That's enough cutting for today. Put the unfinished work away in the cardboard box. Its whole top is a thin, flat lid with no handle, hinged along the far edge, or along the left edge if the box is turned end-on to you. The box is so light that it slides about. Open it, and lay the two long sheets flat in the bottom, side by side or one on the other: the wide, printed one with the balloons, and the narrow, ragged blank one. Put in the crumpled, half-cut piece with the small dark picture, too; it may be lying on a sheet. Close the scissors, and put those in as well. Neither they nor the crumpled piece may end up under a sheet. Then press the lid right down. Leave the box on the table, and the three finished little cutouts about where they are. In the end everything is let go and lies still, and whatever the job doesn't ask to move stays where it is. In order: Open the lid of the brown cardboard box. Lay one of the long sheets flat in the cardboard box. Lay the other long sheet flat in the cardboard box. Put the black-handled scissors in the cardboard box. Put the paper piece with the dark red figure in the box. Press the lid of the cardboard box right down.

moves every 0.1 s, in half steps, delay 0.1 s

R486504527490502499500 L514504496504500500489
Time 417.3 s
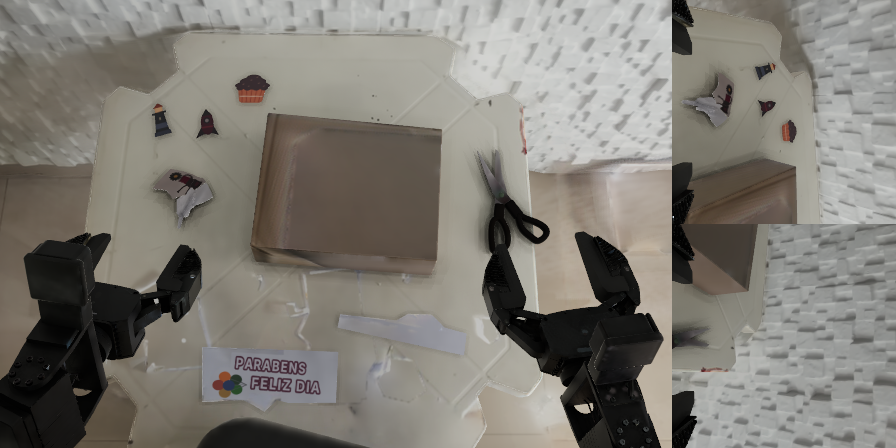C572 R555676308486527595599499515082e570654163 L444676307513557581599500485083e420666187

R474508553481504500500 L529508494509498499489
R465492566484504500500e523568612 L537518484506500499491
R458492563484504500500e517562625 L539520483506500499485e461464455
R452496559482502497500 L538518486508500498489e459464464
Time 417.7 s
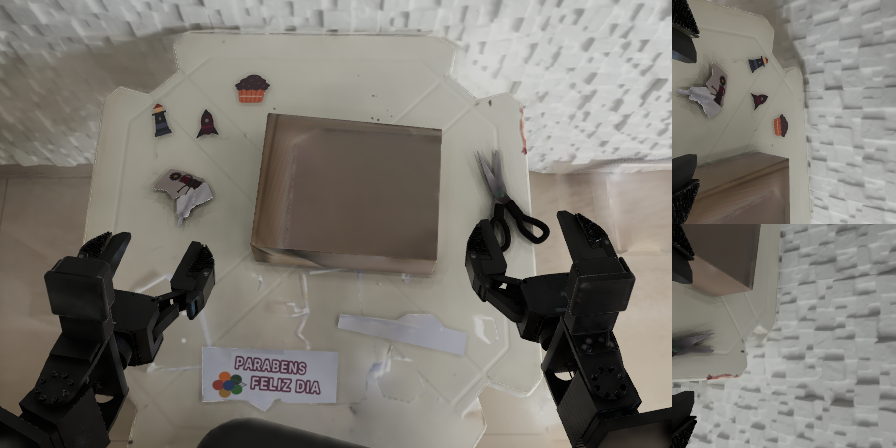C572 R551679317490540591599501511082e570664178 L448676307512551585599500486071e417662180

R448494557482502501500 L542522484506502499492
R448496557482504501500 L537520484506500499486
R448500557481504500500e444522639 L540518485508500498488
R444500555481504500500e447506630 L538518486506500499491
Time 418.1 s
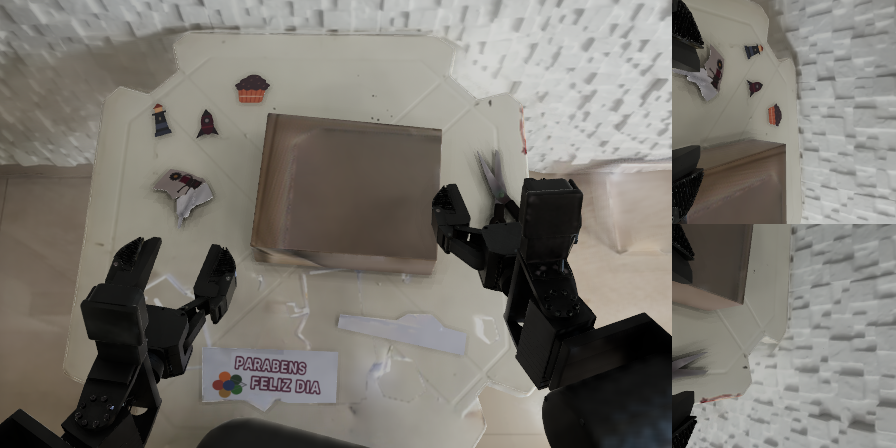C572 R542680327493553585600501508082e563672204 L455679305511545589599500487058e413657174

R451502555481504500495 L538518486506500499486
R446506554479504501495 L539514488509500499488e491490494
R462510553477506497495 L538516486509500499491e492492495
R458514551477506497500 L538516486508500498486
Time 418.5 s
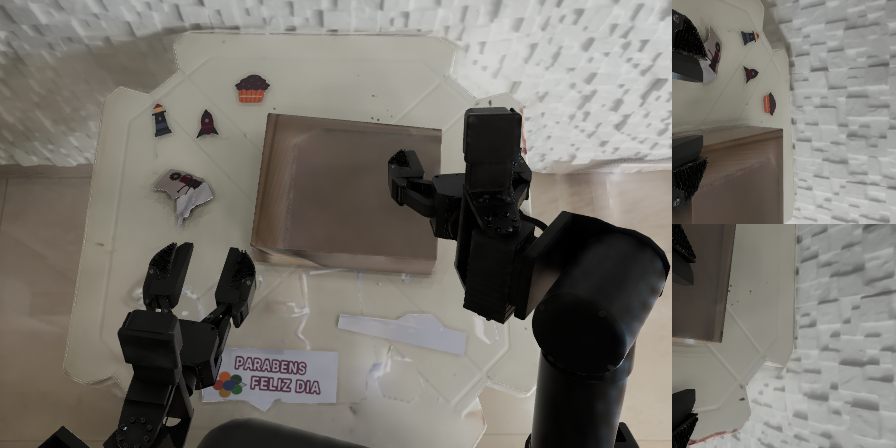C572 R530681337495564576600503505079e557671229 L462681303511539592599501488043e412655172

R449514552478506499500e502464597 L538516486508498498489
R446514546478504499500 L537516487508498498492
R448516545477504497500 L538514489508500498486
R442516544477504500500e494448583 L536512490509500499488
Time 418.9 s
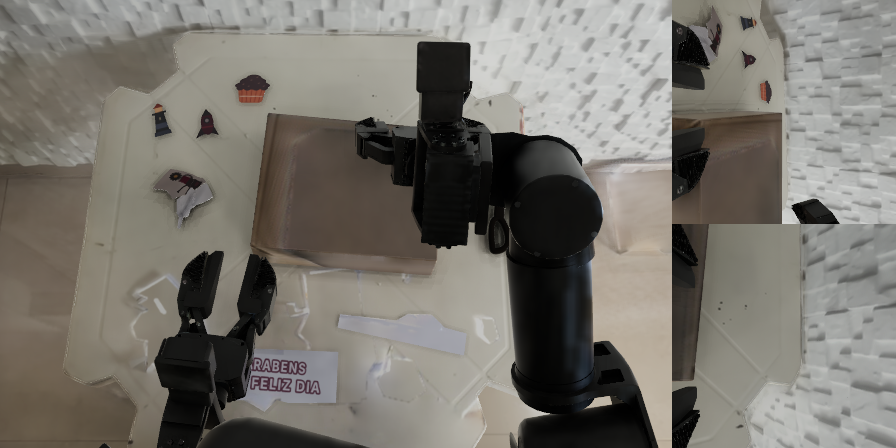C572 R521683347498575566600502500077e556664248 L469683301510532594599500489031e413655171

R446516542478504499500 L537512492509498499491
R449520540479506496500 L537512492509498499486
R442522535477504497500 L537510492510500497488
R450520533479504496500 L533508492508500498491
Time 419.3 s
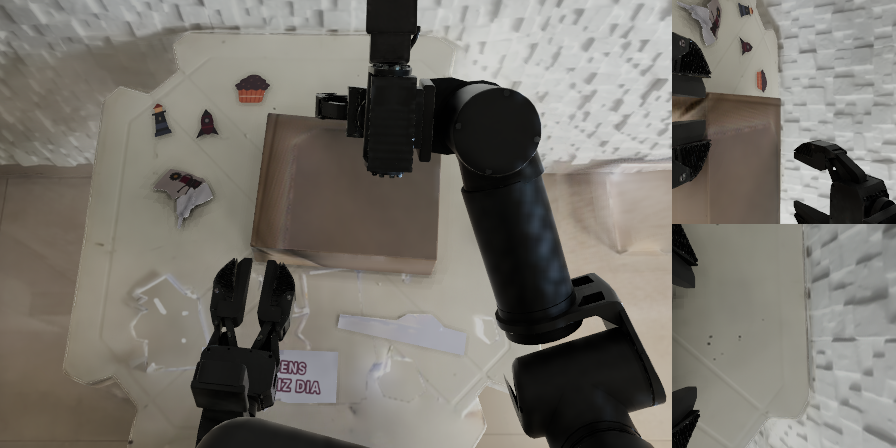C572 R509687355500585553600503496077e553653262 L476685300509526596600501490016e417656171

R471512522487502498500 L522506494
R479516512491502496500 L520504498504498500488
R475522506489502497500e499462529 L518502499506498499489
R478520506490502499500 L519506496506500499494
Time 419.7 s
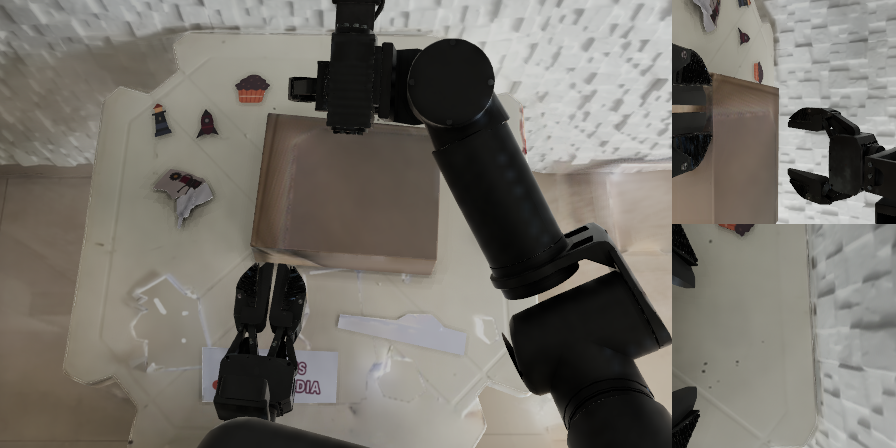C572 R502690358501590544600502494077e551643271 L480687298508522597600500491003e419658171

R488516507493502497500 L512504497
R488514503493502497500 L511504498
R488510503495500499500 L509498499503498498500
R490510503495502499500 L509498499
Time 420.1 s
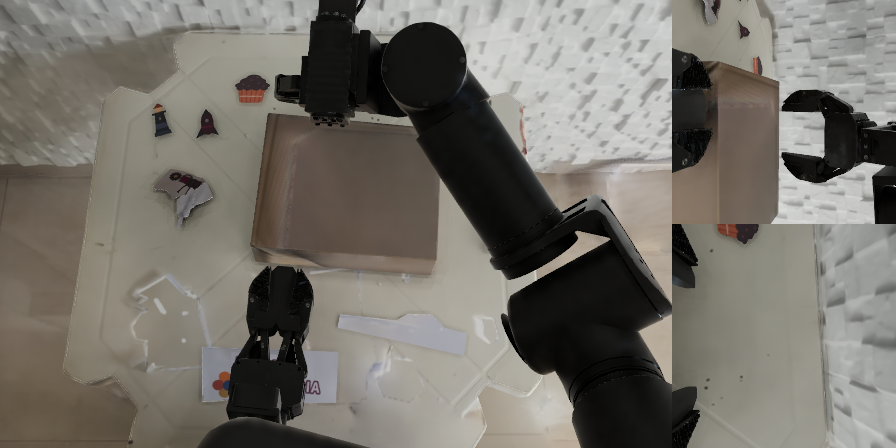C572 R498693359502592539600501493077e550637276 L482687298508520598600500491000e421659171

R492510502 L509502499e497506511
R493508504496500498500 L509500499503500501500e494506513
R491508501 L509500499
R500504504 L504500500
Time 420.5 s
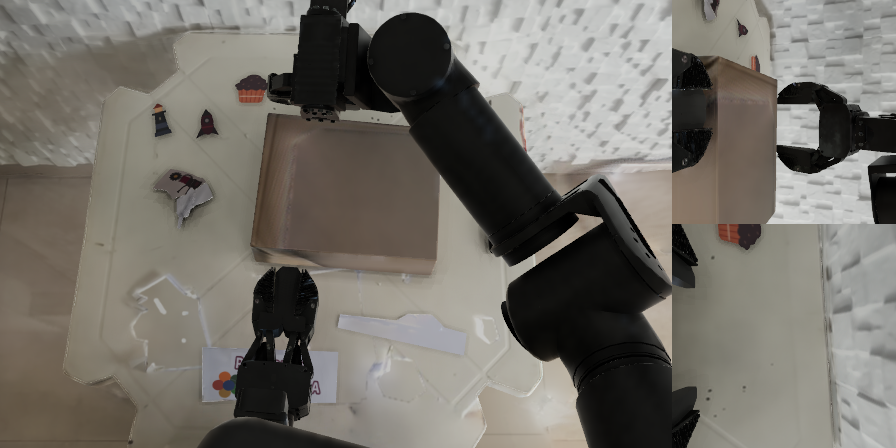C572 R496695359502593536600501492077e549633278 L484688298508518598600500492000e421659173

R500502500
hold
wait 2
R498502492 L500500504
R499504487 L501500506
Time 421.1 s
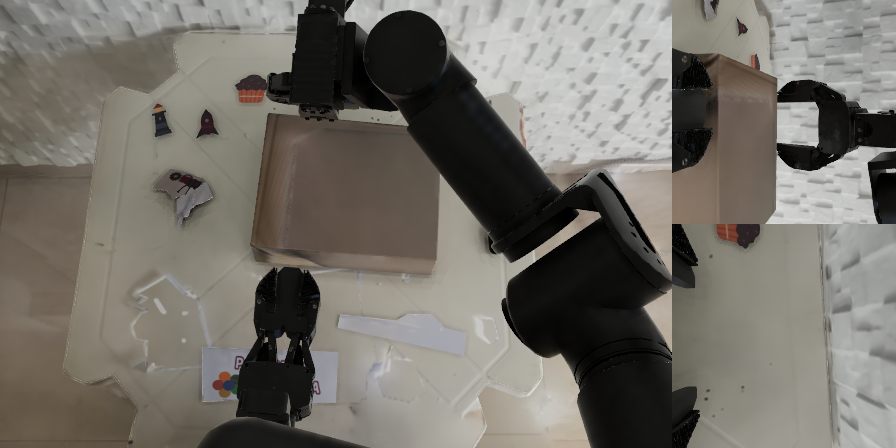C572 R496695359503593536600500492077e549632278 L484688298508518598600500492000e421660173

R497508483 L501500506
R499506487e523498503 L501500506
R498502485e526492505 L502502508
R505500490 L503502512
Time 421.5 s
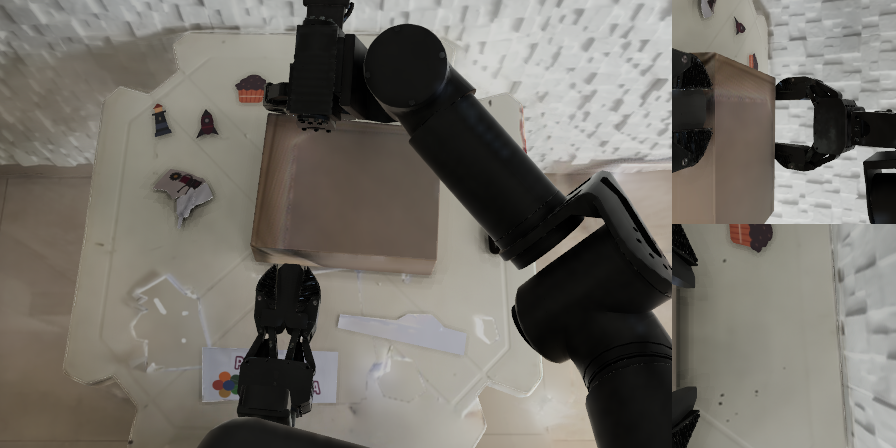C572 R495696356502594535600501492077e551634278 L484687299508517598600500492000e421660174

R499500487 L500502512
R497502490 L500502507e495504510
R500504496e508492505 Le494502509
R501504497e508492505
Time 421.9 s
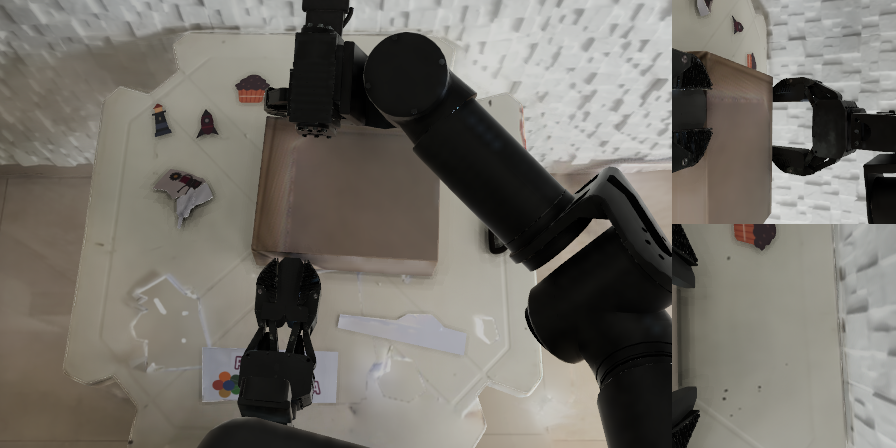C572 R495696355503593536600500492077e554634278 L484687301508517598600500492000e421661175

hold
hold
hold
hold
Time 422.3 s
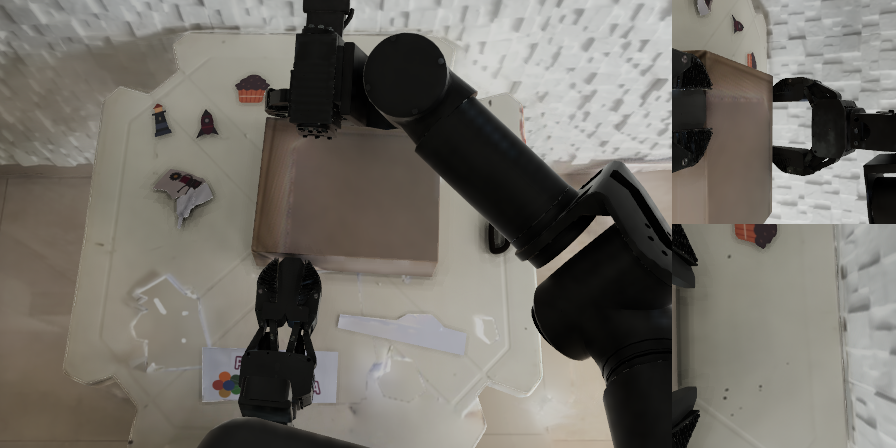C572 R496696355503593536600500492077e555633278 L485687301508517598600500492000e421661176

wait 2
L500500507487498501500
L502500515473496502500
L501486521483496499500
L498486520
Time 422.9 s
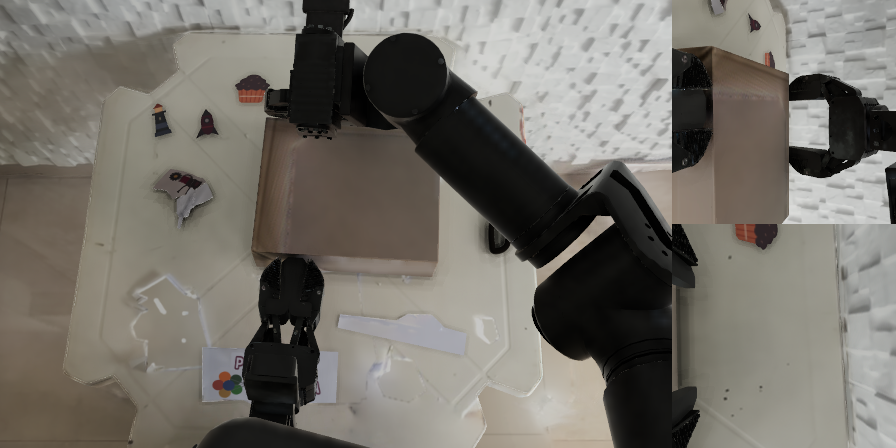C572 R496696355503593536600500492077e555633278 L485689301507529595600501493000e423662176

L495484515e491508520
R498502497 L494476513e486506520
R497502495 L496468512
R497502495 L496462512506498499500
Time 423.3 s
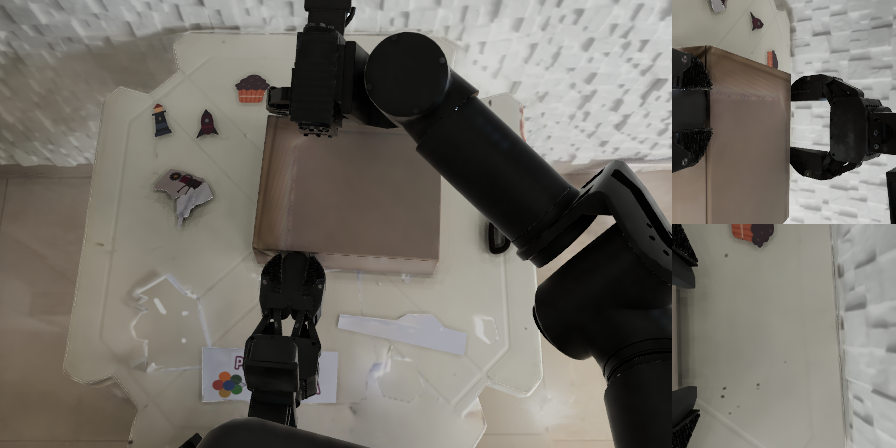C572 R496696355503593537600500491077e555633278 L486688302507532595600500493000e423663178

R497502495 L494458513506498499500
R494504494 L495456515
R494504494 L494466513
R494504494 L495478510e494504513
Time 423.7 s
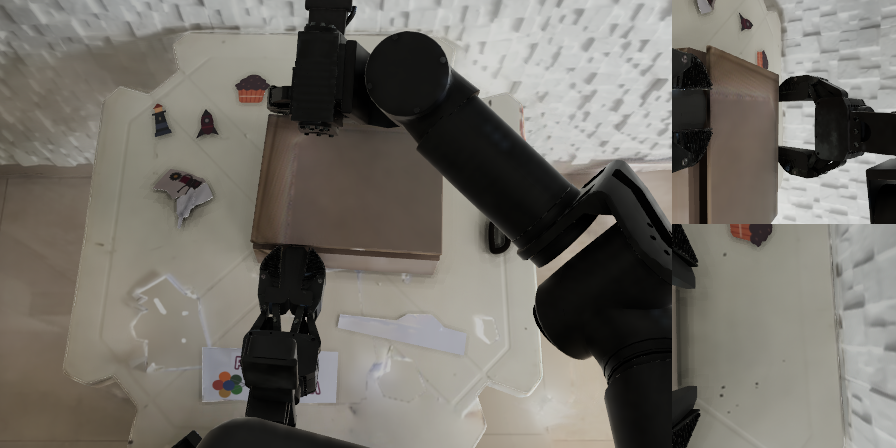C572 R496696356503593537600500491076e555633278 L486683303507531595600500492000e423664179

R495504491 L494488509e494504513
R495504491 L494488509
R493504492 L494490509
R493504492 L494490509
